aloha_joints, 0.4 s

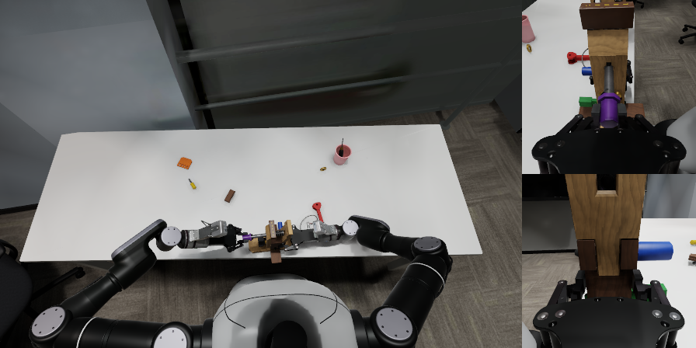R joints 59 45 -115 -78 71 -51 47, 304 -32 74, -7 100 0, 100 7 -2, 48. L joints -84 82 110 -123 -52 2 -37, 293 97 167, 9 -87 -49, -100 -8 -4, 17. Camera 59 29 1159, 43 0 -90, -5 -100 -2
[-1.464, 1.436, 1.914, -2.147, -0.916, 0.037, -0.652, 0.26, 1.033, 0.783, -2.012, -1.357, 1.238, -0.885, 0.813, 0.73]

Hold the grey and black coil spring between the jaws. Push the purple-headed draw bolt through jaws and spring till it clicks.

[-1.464, 1.404, 1.913, -2.156, -0.922, 0.055, -0.619, 0.00, 1.033, 0.783, -2.012, -1.358, 1.238, -0.885, 0.813, 0.07]
